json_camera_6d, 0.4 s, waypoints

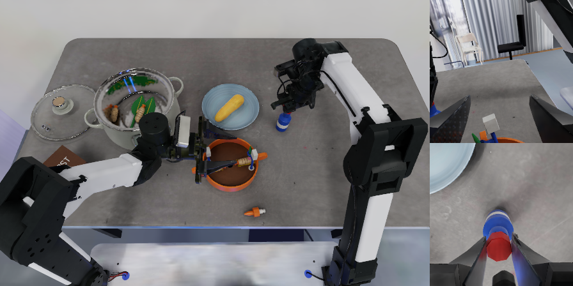R 225 -103 775, -7 34 94, 91 -37 21, 22. L 41 17 613, 100 4 1, -4 94 -34, 58. Camera 739, 0 -47 -88
{"right": {"position": [0.225, -0.103, 0.775], "rotation": [-0.412, -0.865, 0.285, 0.908, -0.365, 0.205], "gripper": 0.022}, "left": {"position": [0.041, 0.017, 0.613], "rotation": [0.024, -0.344, -0.939, -0.037, 0.938, -0.345], "gripper": 0.058}}

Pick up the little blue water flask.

{"right": {"position": [0.218, -0.111, 0.731], "rotation": [-0.422, -0.871, 0.251, 0.900, -0.369, 0.233], "gripper": 0.000}, "left": {"position": [0.041, 0.017, 0.614], "rotation": [0.026, -0.344, -0.939, -0.030, 0.938, -0.345], "gripper": 0.060}}
